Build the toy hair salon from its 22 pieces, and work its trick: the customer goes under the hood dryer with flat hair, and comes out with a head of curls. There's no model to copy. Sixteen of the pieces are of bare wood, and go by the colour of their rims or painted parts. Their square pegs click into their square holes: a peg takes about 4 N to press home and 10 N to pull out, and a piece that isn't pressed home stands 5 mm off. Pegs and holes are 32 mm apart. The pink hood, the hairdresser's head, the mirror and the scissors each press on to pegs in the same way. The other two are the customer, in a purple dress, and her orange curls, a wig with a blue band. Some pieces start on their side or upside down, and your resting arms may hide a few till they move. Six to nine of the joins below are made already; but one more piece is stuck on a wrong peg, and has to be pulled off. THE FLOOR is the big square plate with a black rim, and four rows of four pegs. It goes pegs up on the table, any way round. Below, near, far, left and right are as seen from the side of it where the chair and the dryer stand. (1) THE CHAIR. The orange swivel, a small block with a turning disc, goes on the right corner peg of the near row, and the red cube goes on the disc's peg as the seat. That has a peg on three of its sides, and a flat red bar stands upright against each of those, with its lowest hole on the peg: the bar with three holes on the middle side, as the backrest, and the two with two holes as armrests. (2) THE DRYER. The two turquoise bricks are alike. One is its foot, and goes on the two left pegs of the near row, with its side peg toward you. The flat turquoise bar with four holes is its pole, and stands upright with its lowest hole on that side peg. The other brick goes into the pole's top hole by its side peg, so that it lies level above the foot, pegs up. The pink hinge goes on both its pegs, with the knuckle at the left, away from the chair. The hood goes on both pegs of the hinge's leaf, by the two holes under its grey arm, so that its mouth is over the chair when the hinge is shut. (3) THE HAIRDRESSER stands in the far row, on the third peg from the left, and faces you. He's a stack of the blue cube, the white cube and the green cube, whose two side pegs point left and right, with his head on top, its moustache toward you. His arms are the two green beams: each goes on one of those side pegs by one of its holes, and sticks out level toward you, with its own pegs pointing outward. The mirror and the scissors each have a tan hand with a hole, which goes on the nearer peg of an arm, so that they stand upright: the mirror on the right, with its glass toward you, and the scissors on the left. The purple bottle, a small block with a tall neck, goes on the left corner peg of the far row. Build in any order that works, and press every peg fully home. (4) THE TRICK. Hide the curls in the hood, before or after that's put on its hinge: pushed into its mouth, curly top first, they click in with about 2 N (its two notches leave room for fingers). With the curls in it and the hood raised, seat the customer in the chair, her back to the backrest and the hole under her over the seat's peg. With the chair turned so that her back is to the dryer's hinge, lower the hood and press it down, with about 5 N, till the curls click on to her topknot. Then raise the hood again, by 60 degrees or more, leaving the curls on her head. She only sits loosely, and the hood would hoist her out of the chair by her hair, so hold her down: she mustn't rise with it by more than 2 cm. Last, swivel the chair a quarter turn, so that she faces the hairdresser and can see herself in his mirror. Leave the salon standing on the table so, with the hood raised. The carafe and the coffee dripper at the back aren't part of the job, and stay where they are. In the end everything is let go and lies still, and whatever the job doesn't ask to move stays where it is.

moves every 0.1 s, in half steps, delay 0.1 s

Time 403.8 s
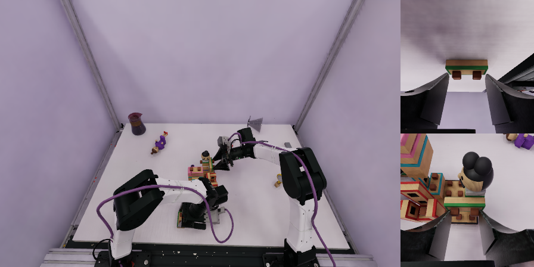C545 R515680377405532496496500600045 L480701321474596501498500400060

L503500499500500500460
L503500499500500500460
L503500499500500500460
L503500499500500500460
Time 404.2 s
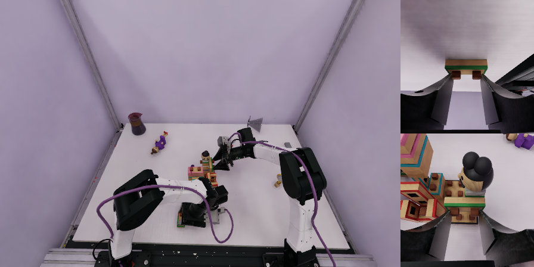C545 R515680377405532496496500600045 L480701321473596501498501400044

L503500499500500500460
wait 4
L503484499
L503466499501502498490
L495448501494500487490
L485434503488500477490
